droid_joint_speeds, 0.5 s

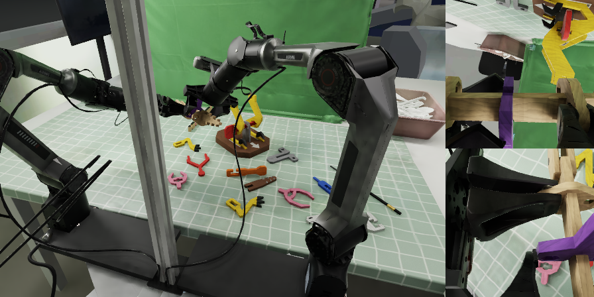R joints 47 92 -75 21 42 3, 252 55 207, 21 59 -78, 59 -71 -38, 68. L joints -9 67 -27 78 -40 106, 278 117 191, 59 -72 -37, 69 69 -23, 8. Camera -390 -207 531, 81 25 -54, 29 -96 0

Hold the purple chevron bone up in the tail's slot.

[-0.02, -0.08, -0.01, -0.02, 0.10, 0.02, 0.32, 0.00, 0.00, 0.00, 0.00, 0.00, 0.00, 1.00]
